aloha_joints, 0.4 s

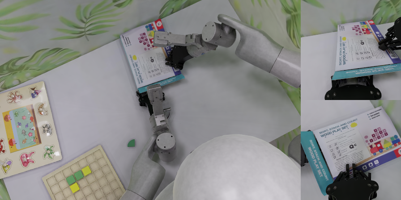R joints 39 47 -57 -86 24 39 41, 472 -155 51, 25 45 -86, 89 -45 2, 8. L joints -5 7 60 -83 -26 7 44, 425 -50 20, 89 -18 -42, -20 -98 0, 24. Camera 120 92 1124, 23 -11 -97, -44 -90 0
[-0.086, 0.129, 1.051, -1.456, -0.450, 0.116, 0.775, 0.34, 0.685, 0.824, -0.988, -1.499, 0.416, 0.684, 0.707, 0.12]

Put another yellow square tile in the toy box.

[-0.107, 0.112, 1.050, -1.421, -0.445, 0.111, 0.768, 0.19, 0.680, 0.821, -0.999, -1.494, 0.413, 0.688, 0.714, 0.14]
